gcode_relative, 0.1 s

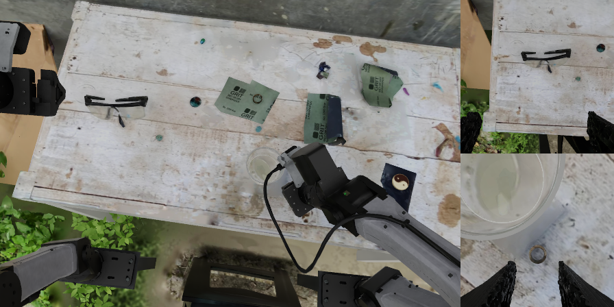R 216 -134 43, 27 22 -94, 63 -78 0, 39. L 275 355 302, 45 0 -89, 1 -100 0, 94. Camera 41 9 806, 30 2 -95, 10 -99 1

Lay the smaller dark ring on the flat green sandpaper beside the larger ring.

T1 G91 G1 X1.2 Y0.4 Z-6.2 A0.0 B0.0 C0.0 S39.8
